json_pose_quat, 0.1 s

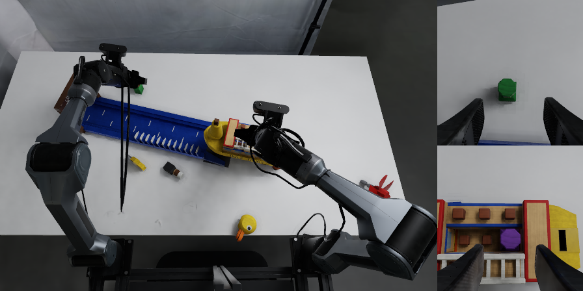R 300 -144 182, 48 -13 -87, -23 -97 1, 42. L 539 274 120, 55 -12 -83, -20 -98 1, 50. Camera -6 2 851, 38 -2 -92, -1 -100 2
{"right": {"position": [0.300, -0.144, 0.182], "rotation": [0.036, 0.960, -0.110, 0.256], "gripper": 0.042}, "left": {"position": [0.539, 0.274, 0.120], "rotation": [0.034, 0.952, -0.095, 0.291], "gripper": 0.050}}

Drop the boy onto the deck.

{"right": {"position": [0.296, -0.144, 0.186], "rotation": [0.034, 0.961, -0.110, 0.253], "gripper": 0.043}, "left": {"position": [0.542, 0.278, 0.098], "rotation": [0.033, 0.955, -0.105, 0.277], "gripper": 0.049}}
